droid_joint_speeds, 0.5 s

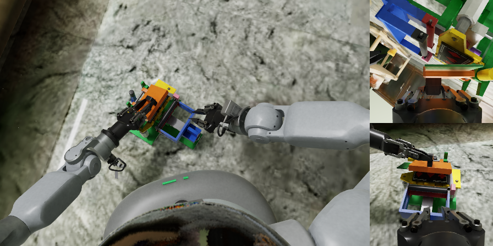R joints -1 32 -79 108 62 -14 10, 388 -87 214, 39 54 -75, 81 -59 0, 22. L joints 42 -46 38 -76 105 19 -22, 467 43 213, 60 -77 -21, 58 61 -54, 31. Camera 115 -5 1261, 24 -5 -97, -20 -98 0

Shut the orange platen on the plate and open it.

[0.00, 0.00, 0.00, 0.00, 0.00, 0.00, 0.00, 0.77, -0.04, -0.02, -0.12, 0.20, -0.55, -0.46, -0.45, 0.75]
